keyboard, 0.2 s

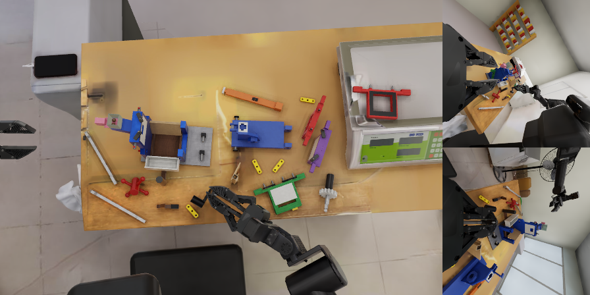R -24 1027 98, -75 36 56, 53 -19 83, 11. L -444 867 205, 96 26 6, -7 46 -89, 35. Camera 1113, 0 98 21, 100 0 0

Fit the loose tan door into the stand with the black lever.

R> a13 r39 w15 k7 q3 j3 x11 L> d26 r28 w6 i2 e4 l6
